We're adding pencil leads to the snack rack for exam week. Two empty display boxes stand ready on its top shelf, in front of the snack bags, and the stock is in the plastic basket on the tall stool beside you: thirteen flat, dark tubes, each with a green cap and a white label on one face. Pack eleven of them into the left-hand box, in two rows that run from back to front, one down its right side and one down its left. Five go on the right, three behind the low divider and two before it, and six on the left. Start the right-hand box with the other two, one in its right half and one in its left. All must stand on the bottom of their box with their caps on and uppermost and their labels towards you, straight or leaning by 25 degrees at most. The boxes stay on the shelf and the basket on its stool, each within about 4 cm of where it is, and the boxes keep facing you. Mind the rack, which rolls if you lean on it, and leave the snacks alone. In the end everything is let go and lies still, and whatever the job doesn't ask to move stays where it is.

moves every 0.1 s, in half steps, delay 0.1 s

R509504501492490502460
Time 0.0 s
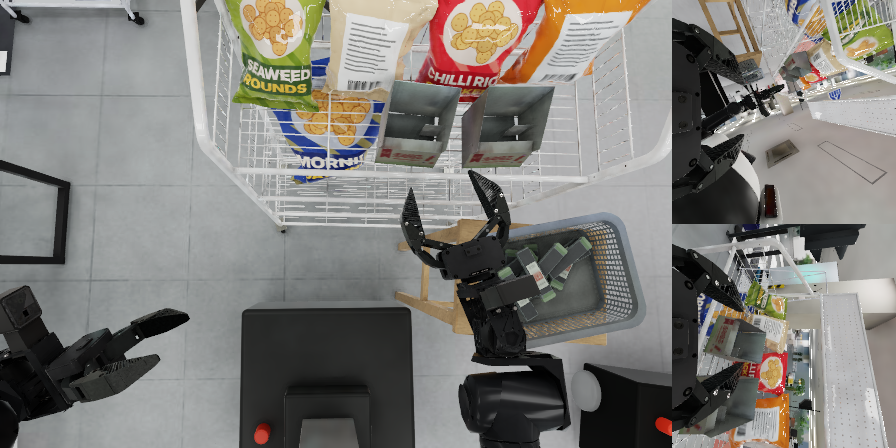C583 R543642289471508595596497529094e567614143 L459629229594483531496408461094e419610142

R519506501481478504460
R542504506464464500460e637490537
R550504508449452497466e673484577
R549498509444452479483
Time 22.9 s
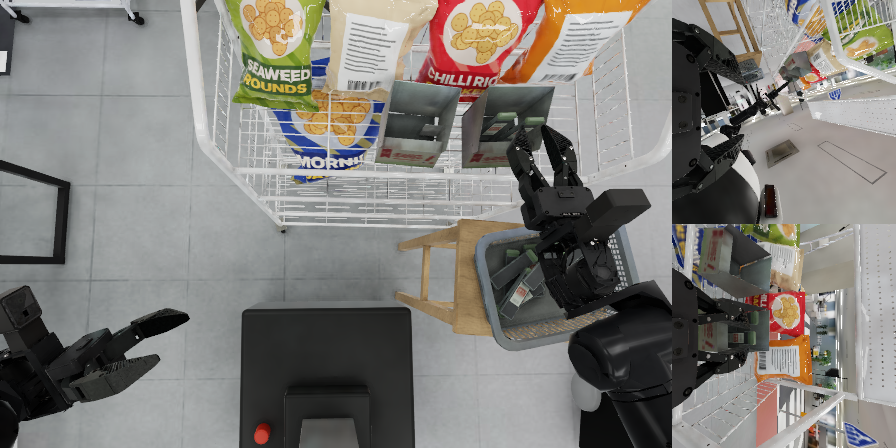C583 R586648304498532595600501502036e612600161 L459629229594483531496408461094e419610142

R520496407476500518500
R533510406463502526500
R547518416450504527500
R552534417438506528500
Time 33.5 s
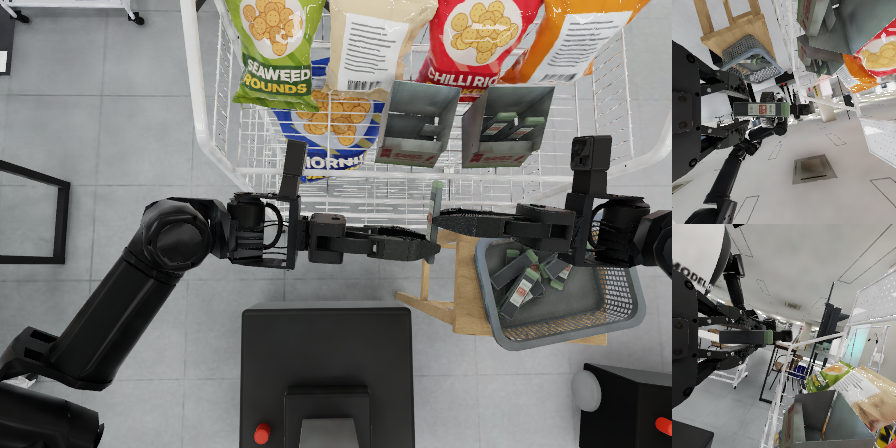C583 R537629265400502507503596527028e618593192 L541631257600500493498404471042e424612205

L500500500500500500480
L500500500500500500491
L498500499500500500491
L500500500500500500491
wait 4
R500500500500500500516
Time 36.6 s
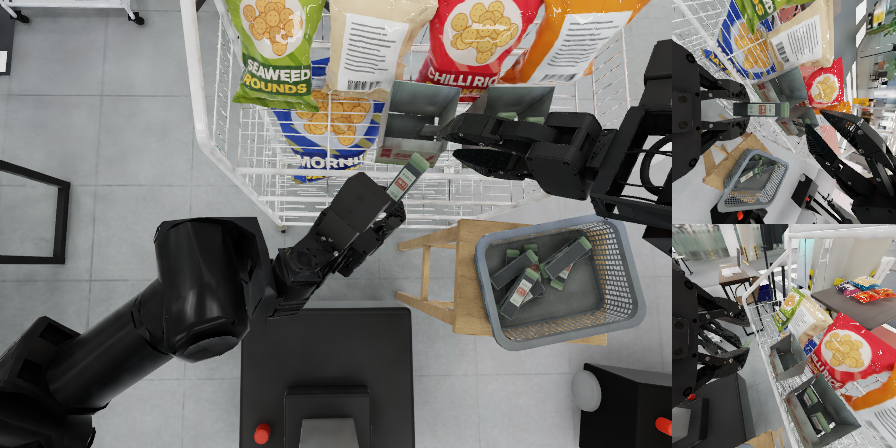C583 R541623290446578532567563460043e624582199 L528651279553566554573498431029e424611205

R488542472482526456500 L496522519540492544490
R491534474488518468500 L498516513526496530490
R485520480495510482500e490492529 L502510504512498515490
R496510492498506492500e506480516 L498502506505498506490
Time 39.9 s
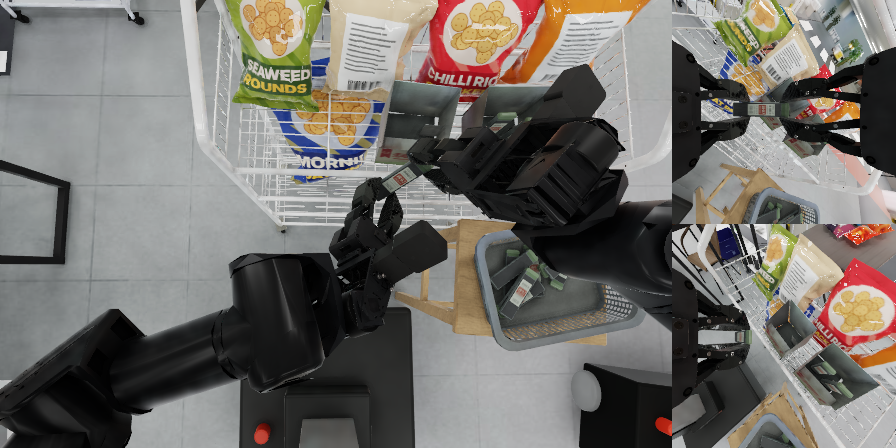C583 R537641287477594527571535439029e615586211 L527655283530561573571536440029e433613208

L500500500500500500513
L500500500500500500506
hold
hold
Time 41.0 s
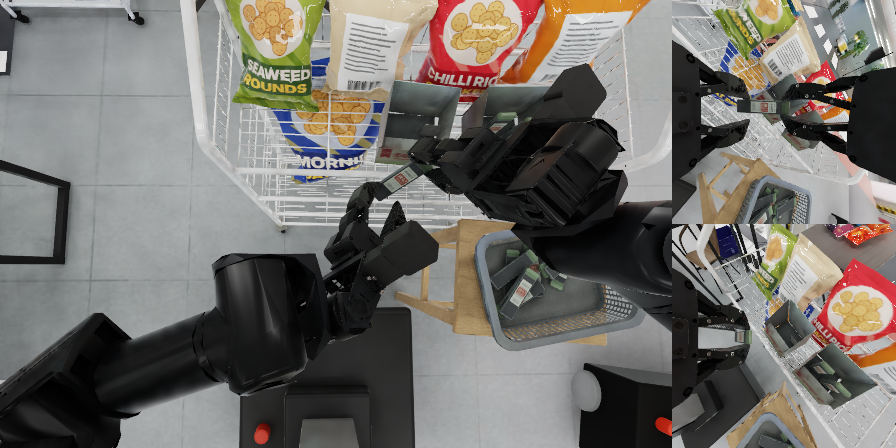C583 R537641287478594527572535440029e615585211 L527653279539564566572523435042e427612206

R520472521519480479490 L455458455451512445500
R517462528528472473490 L438454453446512441500
R514460533531470468490 L434454448441514438500
R504462534534468465490 L427454450439514437500
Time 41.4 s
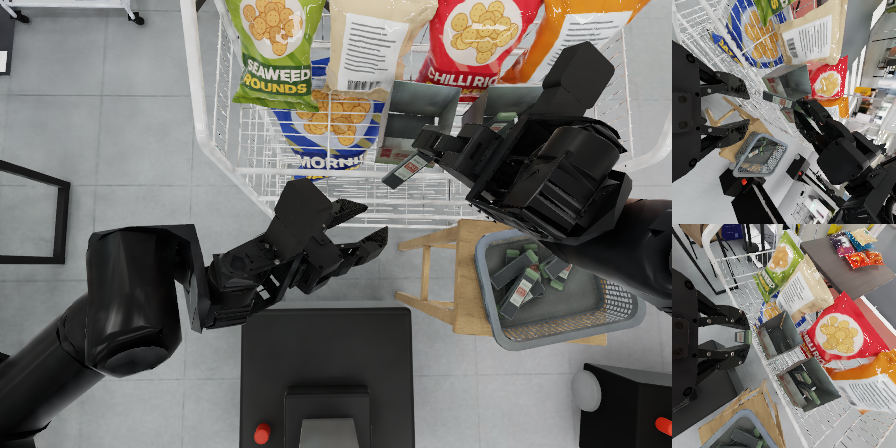C583 R540635293489590541587529461029e617580215 L519641265577557529557458429042e406605198

R495466535535466466490e496474524 L424458448439514437500
R483478529532464466490e493480524 L430462450440514440500
R481488528532466466490 L436466452442512443500
R477500520527472470490 L449470458452510450500
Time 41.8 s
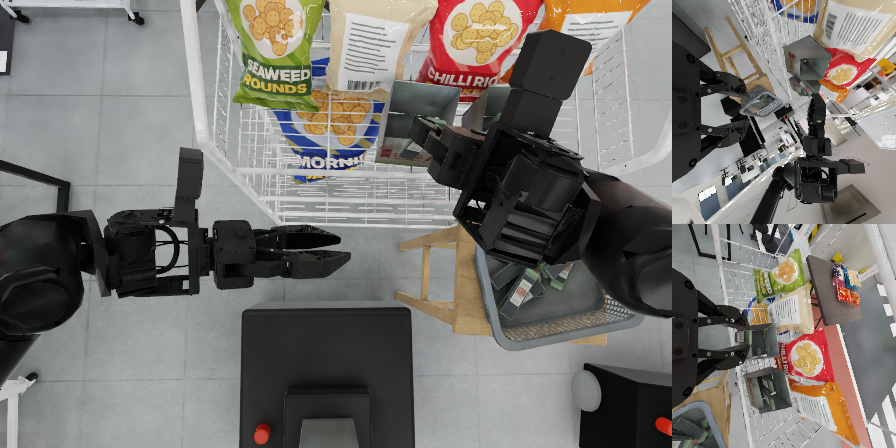C583 R538629301497579561599512489029e615577219 L507631253598521500518413454042e396599192

R475508515523476477490 L457476464460510459500
R483510508515484486490 L474486475474508475500
R493508503507492490490 L486494488485504487500
R496504502 L498494496495502494500
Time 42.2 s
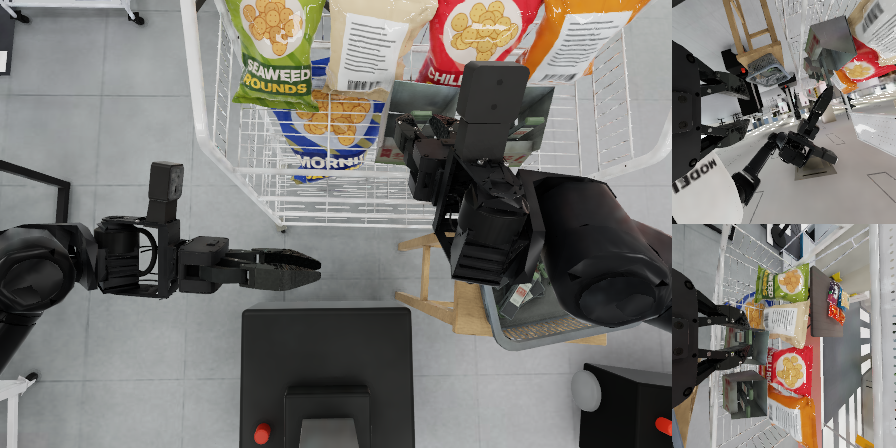C583 R534631302498572569600501502029e613578221 L501627248600499493497404472042e395599191

L498500499
hold
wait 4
R503502514500506500490
R504504529500510500490
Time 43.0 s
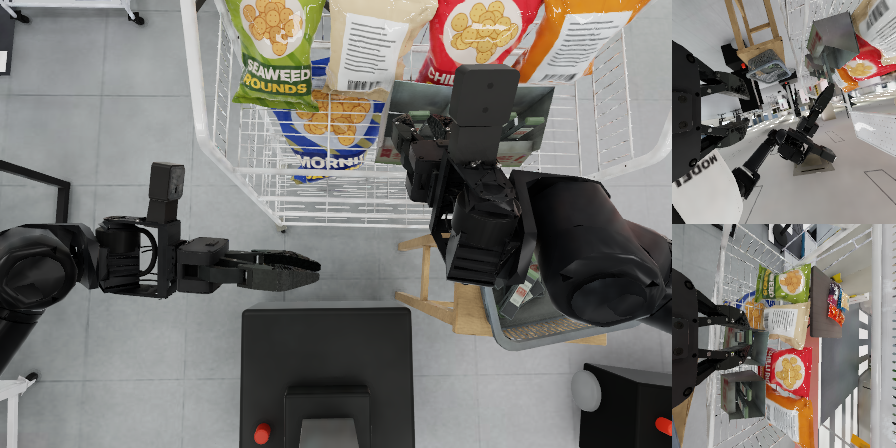C583 R534631303500572570600499501029e611579222 L501627248600498492496404473042e395599192

R504510551501516503490
R508518566501520503490
R507540561500514500490
R508556549500508500490
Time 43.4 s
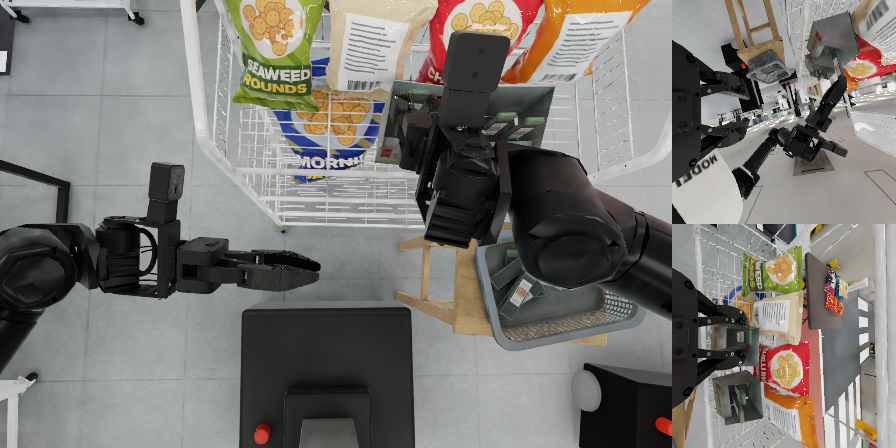C583 R535634313506571570600500491029e607581225 L501627248600498492496404473042e395599192

R507570532
R506572523
R504556512
R503536507
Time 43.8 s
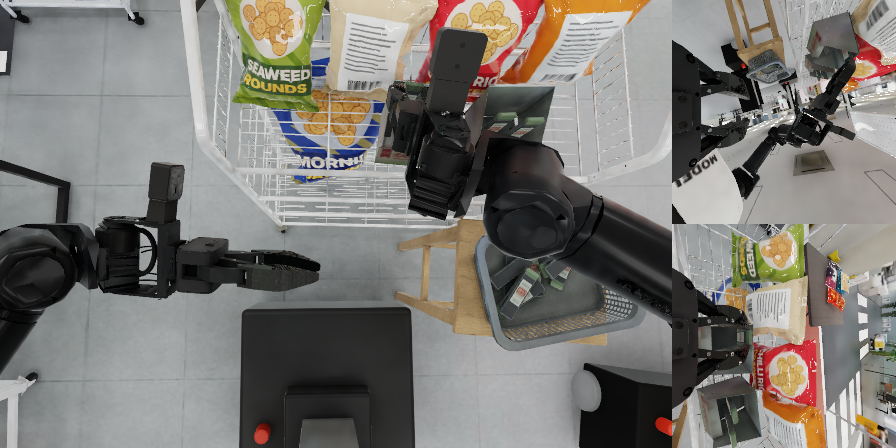C583 R536648321508571570599500489029e602585227 L500627248600498492496404473042e395599192

R501520503
R499514502
R498508499
R498504499
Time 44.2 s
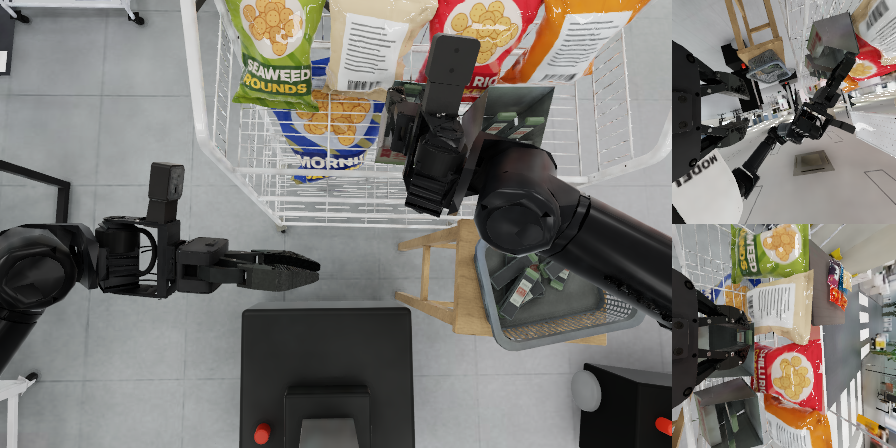C583 R537650321508571570599500489029e601586227 L500627248600498492496404473042e395599192

hold
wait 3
R498502499500500500514
R498502499500500500508
R501500498500500500505
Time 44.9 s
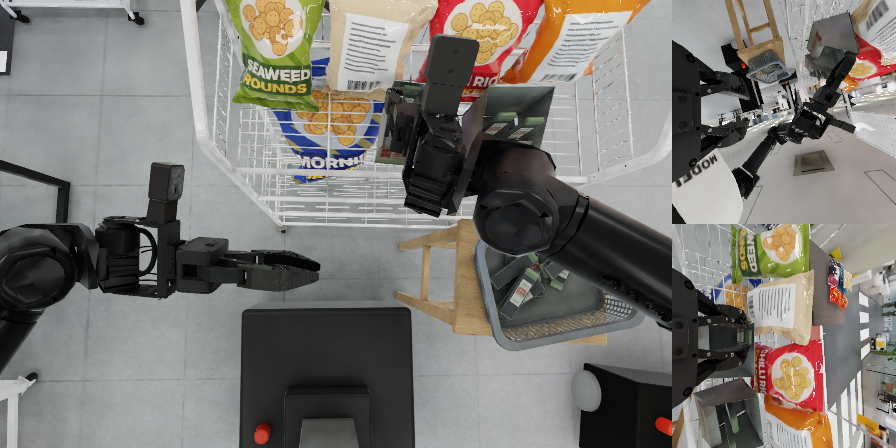C583 R536650321508571570599500489035e601586227 L500627248600498492496404473042e395599192

R501500498
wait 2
R501490488
R499478477
R499460458497504505500
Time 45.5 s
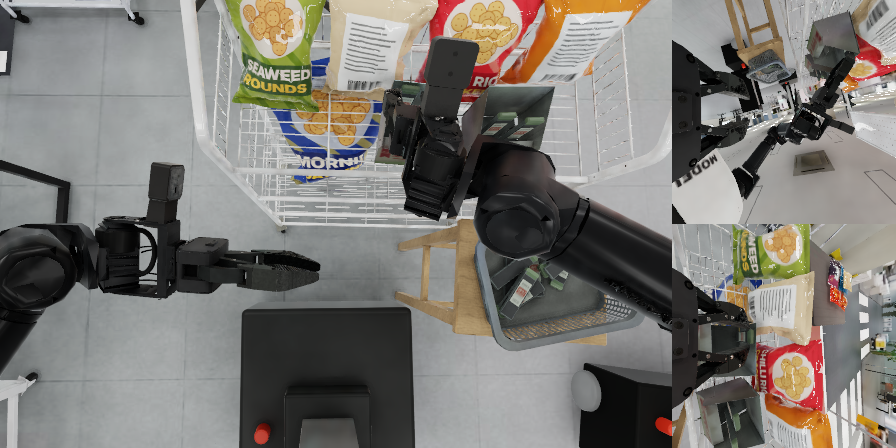C583 R536649319508571569599500489036e602586226 L500627248600498492496404473042e395599192

R503448446494506508500
R530464445484514516500
R552486448475522526500
R586508452469532527500
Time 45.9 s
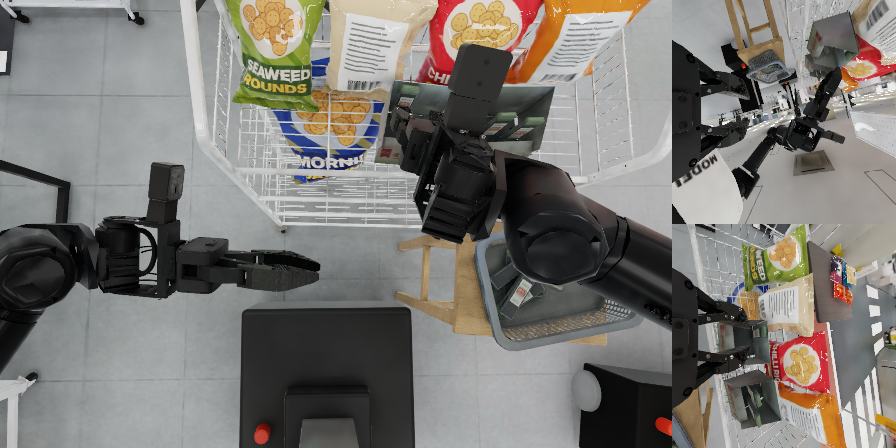C583 R541643307506580559597509478036e610583221 L500627248600498492496404473042e395599192

R602522453466534525500
R615532452467534521500
R619532453469532517500
R623536448471530514500
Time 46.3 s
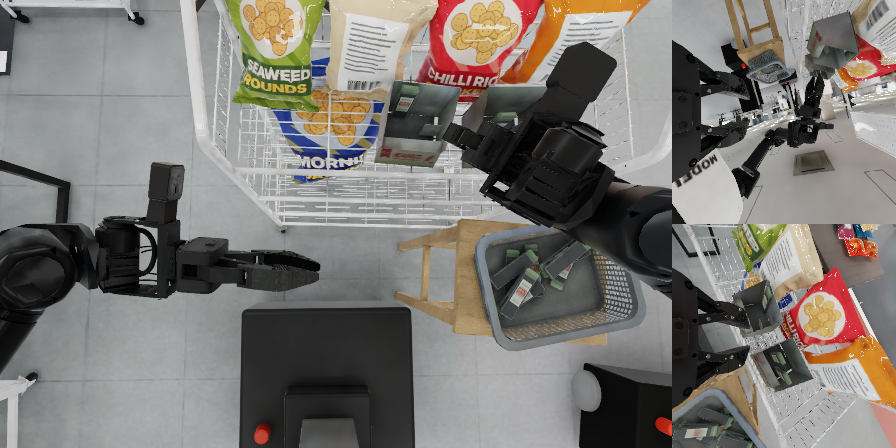C583 R560648298503592539588516456036e619578213 L500627248600498492496404473042e395599192

R625536447473528511500
R623538443474524509500
R623538441476522508500
R625540437477522506500
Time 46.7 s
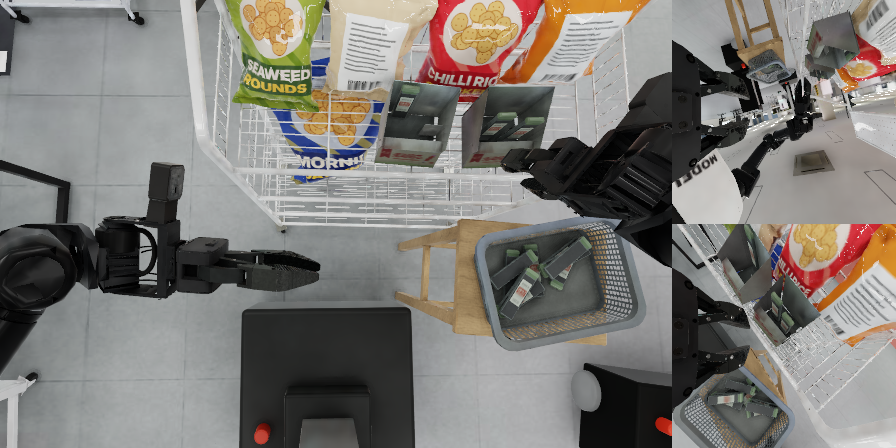C583 R586657284500598518576512437036e628569202 L500627248600498492496404473042e395599192

R623540436479520505500
R619546431481518504500
R616552426479516503500
R605564424483514500500
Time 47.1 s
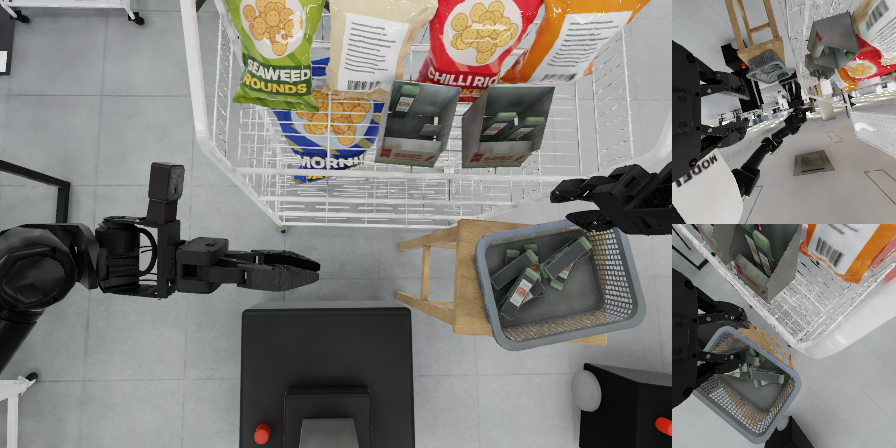C583 R607665273498600506569506427036e632564196 L500627248600498492496404473042e395599192

R599572425487512498500
R583582428491508496500
R572586437498506496500
R546566457501504496500
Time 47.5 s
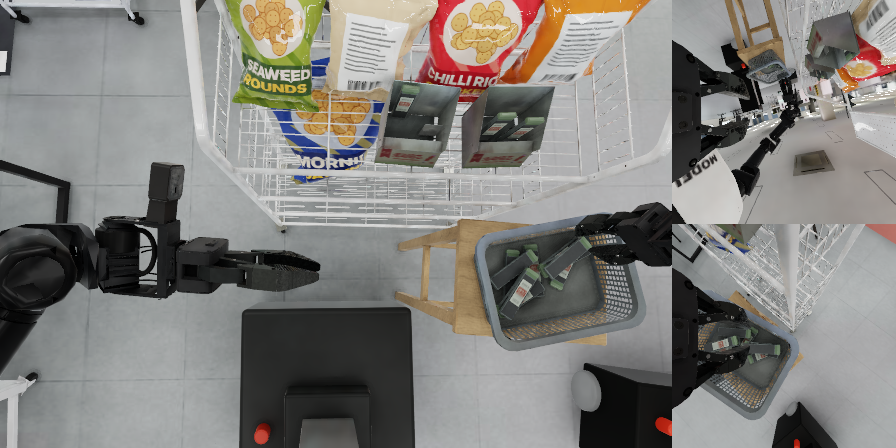C583 R625680259498600499563501422036e633564193 L500627248600498492496404473042e395599192

R526546469e498520489
R506520492e498516492
R501506498
R501498506
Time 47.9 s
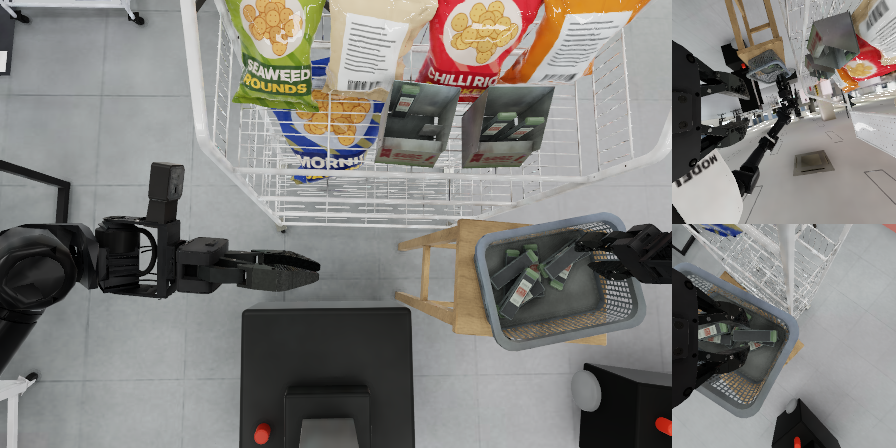C583 R630688254500600499562499422036e632567191 L500627248600498492496404473042e395599192

hold
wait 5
R500508500502502501507
R498516499502502501507
R501532496500502500506
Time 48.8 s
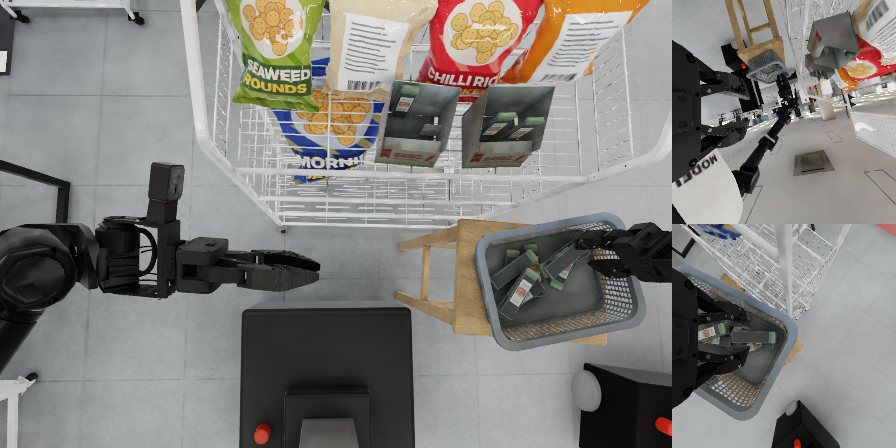C583 R630688255500600500562500421038e632568192 L500627248600498492496404473042e395599192

R499542494
R499542494
R501534496
R502526497
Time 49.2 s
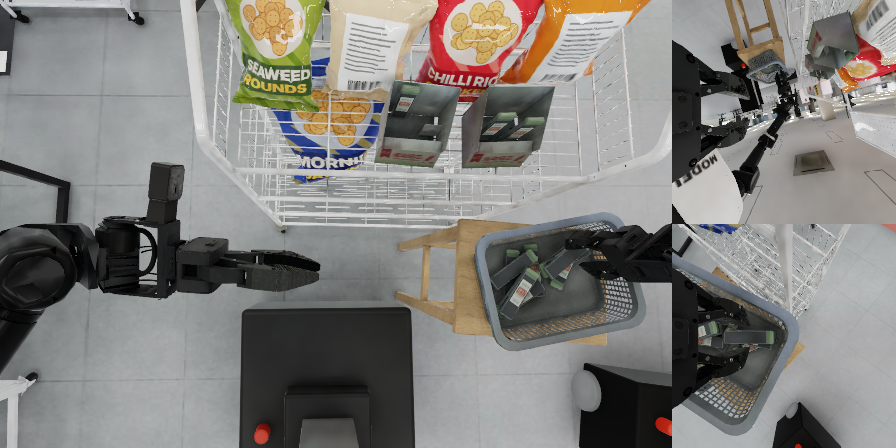C583 R630696254500600500561500421042e630572193 L500627248600498492496404473042e395599192

R501518498
R500512500
R499508502
R500502500
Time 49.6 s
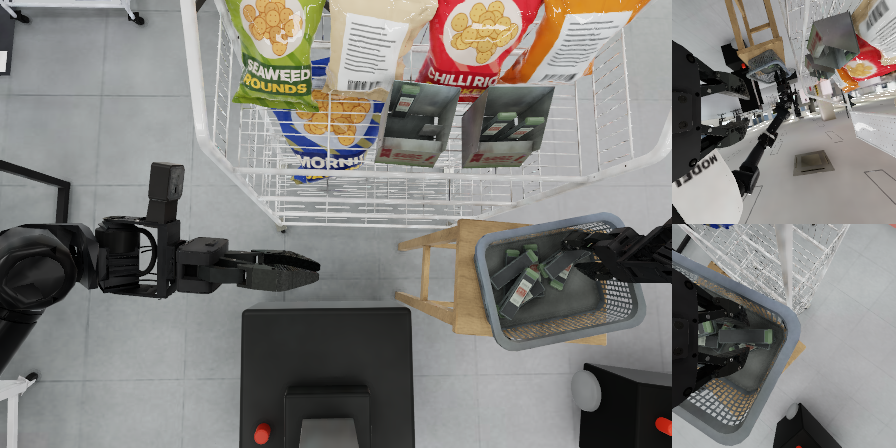C583 R630699254500600500561500421042e629575194 L500627248600499492496404473042e395599192

hold
hold
hold
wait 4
R499500502500500500477
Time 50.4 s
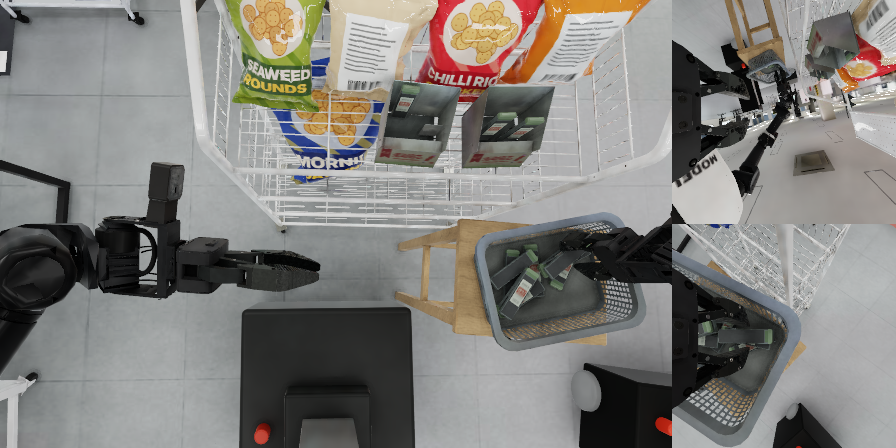C583 R630699254500600500561500421042e629575194 L500627248600499492496404473042e395599192

R499500502500500500477
R500500500500500500482
R498502499500500500492
R498502499500500500492
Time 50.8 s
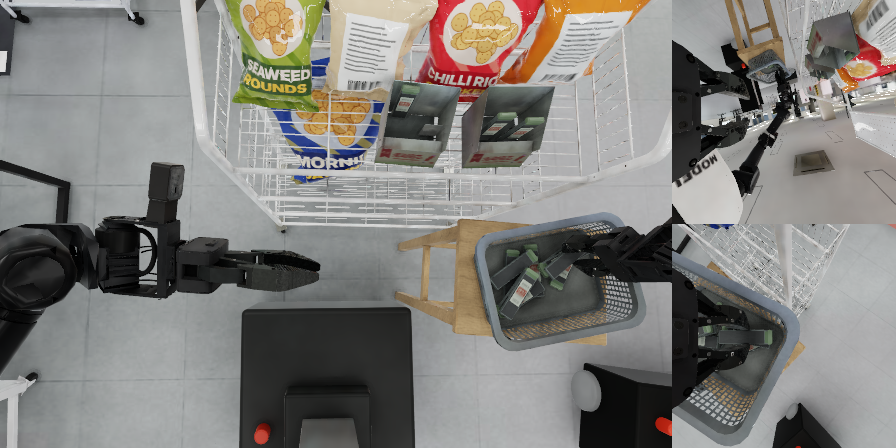C583 R630699254500600500561500421029e629574194 L500627248600499492496404473042e395599192

R498502499500500500492
R497486498501498503490
R495470497
R483442493503490517490
R468422490504484529490
R451418491509478540490
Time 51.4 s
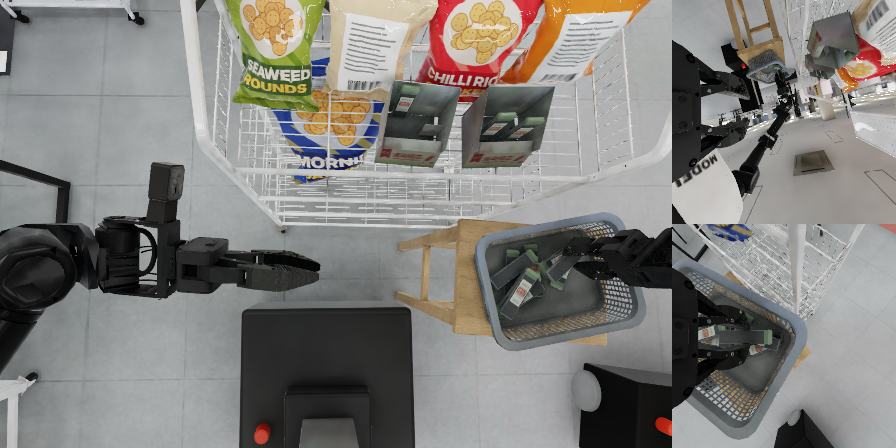C583 R625690251487599500566509426028e631569192 L500627248600499492496404473042e395599192

R428422499513472548490
R415430505519472547490
R407432516523474545490
R397432520526474544490 L506502502
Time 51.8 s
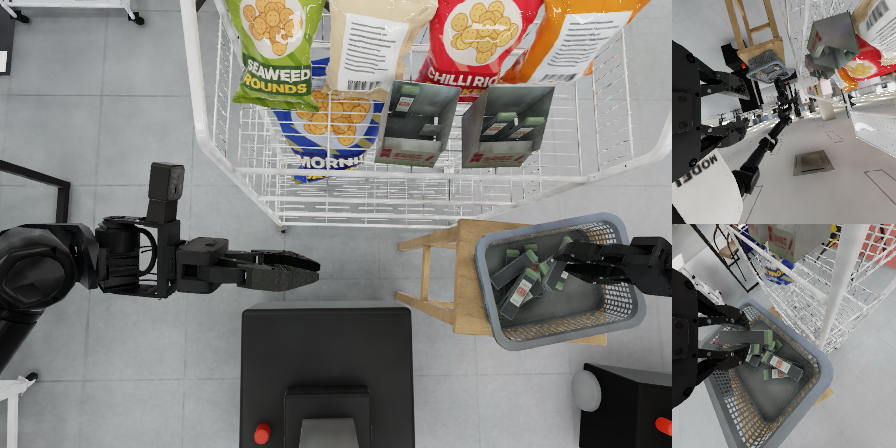C583 R609677251457590506571538440028e633565191 L500627248600499492496404473042e395599192

R395432530528478541490 L513502506
R390434529529480539490 L529504510
R389432528531480540490 L541506514
R392434523532480539490 L555510518
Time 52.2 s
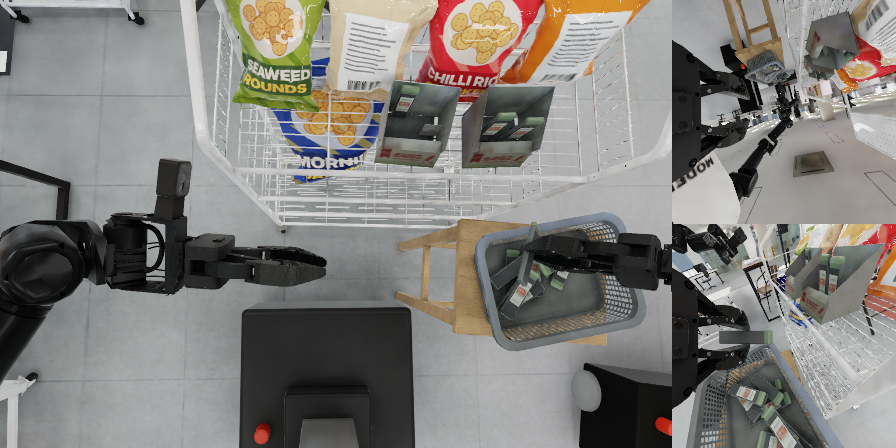C583 R587663256430570513562569462028e633565192 L504628249600499493497404473042e398601194

R391432525532480539490 L564512524
R392430521533480540490e490532500 L570510526
R392428523535480541490e487540501 L571508524
R394426520535482541490 L565506518
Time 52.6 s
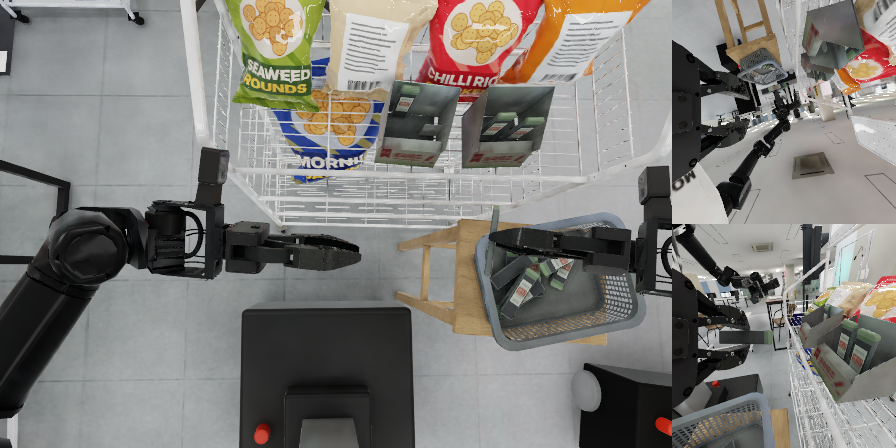C583 R562647261409539515539592492028e631571193 L518631255600499493497404473042e408606200

R394424520538482540490 L561504513
R402430516537482538490 L549502509
R411434514534484535490 L542500506
R438452513524490526490 L528500505
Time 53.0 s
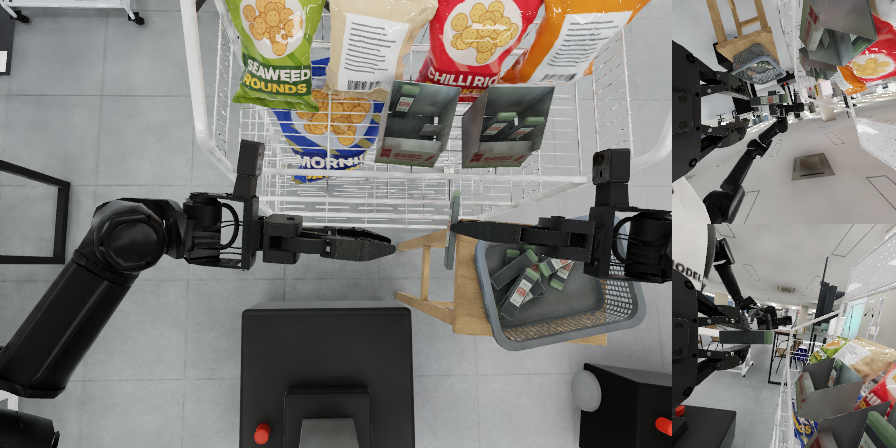C583 R542633264401509510511597520028e627579195 L527632257600499492497404473042e414609203

R462468510516494516490 L519500501
R486484507508498506490 L509500501
R495492507 L504500501
R501496506 L504500501
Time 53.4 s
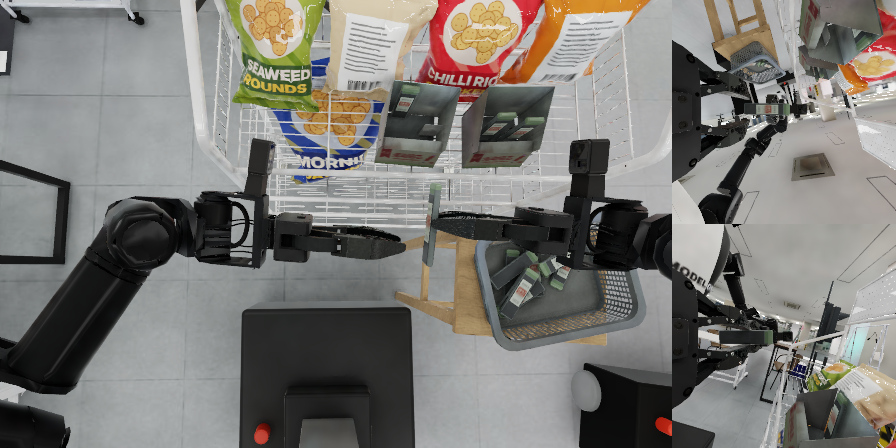C583 R537630265400502507504596526028e624582197 L529632257600499492497404473042e416609204

R501496506 L504500501
R501496506
R501496506
R501498503
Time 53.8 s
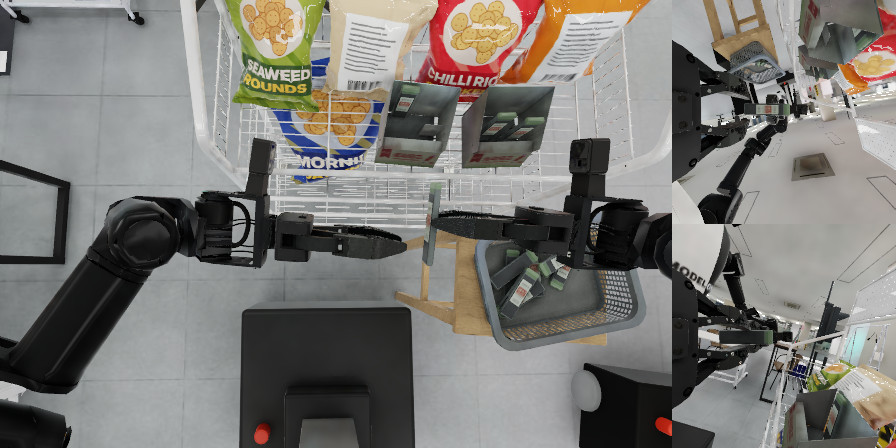C583 R537629265400502507504596527029e624582197 L530632257600499492496404473042e417609204

hold
hold
L514500497
L529500496
L543498493499500502500
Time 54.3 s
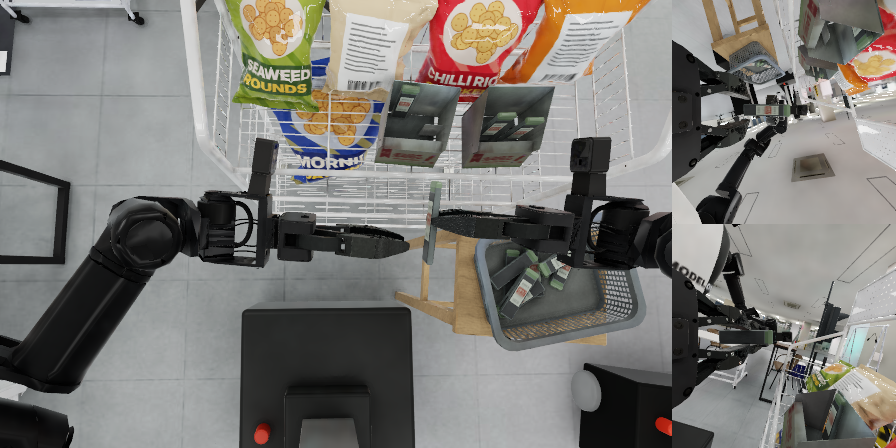C583 R537629265400502507504596527029e624582197 L532632257600499492497404472042e418610204

L549500492
L539498493
L526498494
L510500500
